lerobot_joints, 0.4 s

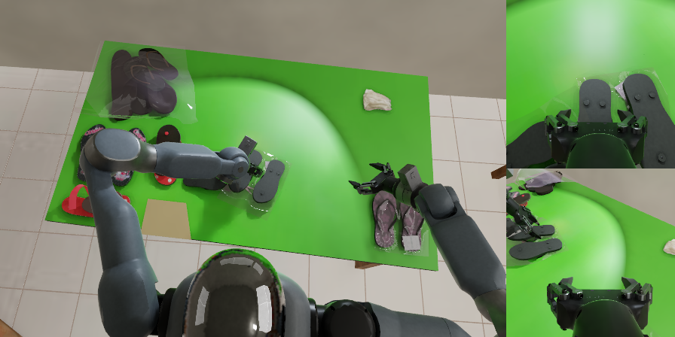R joints -152 3 102 105 62 -21 -30, 457 -357 156, 50 45 -74, 67 -74 0, 94. L joints -35 -69 98 -95 -133 19 -39, 510 19 21, 34 -13 -93, -48 -88 -5, 90. Camera 45 -17 1257, 34 1 -94, 7 -100 1
{"right_j1.pos": -152.4, "right_j2.pos": 3.0, "right_j3.pos": 102.4, "right_j4.pos": 104.5, "right_j5.pos": 61.5, "right_j6.pos": -20.6, "right_j7.pos": -29.5, "right_grip.pos": 91, "left_j1.pos": -34.6, "left_j2.pos": -68.5, "left_j3.pos": 97.9, "left_j4.pos": -95.4, "left_j5.pos": -133.2, "left_j6.pos": 18.8, "left_j7.pos": -39.2, "left_grip.pos": 87}

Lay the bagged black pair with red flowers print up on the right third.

{"right_j1.pos": -152.4, "right_j2.pos": 3.0, "right_j3.pos": 102.4, "right_j4.pos": 104.5, "right_j5.pos": 61.5, "right_j6.pos": -20.6, "right_j7.pos": -29.5, "right_grip.pos": 84, "left_j1.pos": -34.6, "left_j2.pos": -68.6, "left_j3.pos": 97.7, "left_j4.pos": -95.5, "left_j5.pos": -133.6, "left_j6.pos": 18.6, "left_j7.pos": -39.7, "left_grip.pos": 47}
